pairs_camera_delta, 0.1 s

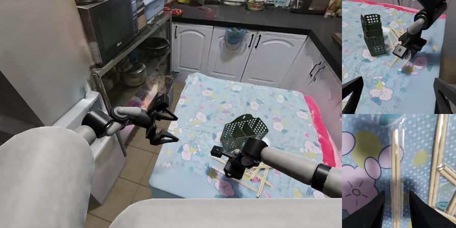R 251 252 726, -10 65 75, 55 -59 59, 30. L 13 49 578, 89 31 33, 1 72 -70, 89. Base. Camera 730, 0 -70 -71

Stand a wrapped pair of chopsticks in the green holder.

R: position x=+0 y=+1 z=+3 rotation rx=+0.2 ry=-0.1 rz=+0.0 grip=+1 | L: position x=+0 y=+0 z=+0 | base forward=+0 left=+0 turn_left=+0.0
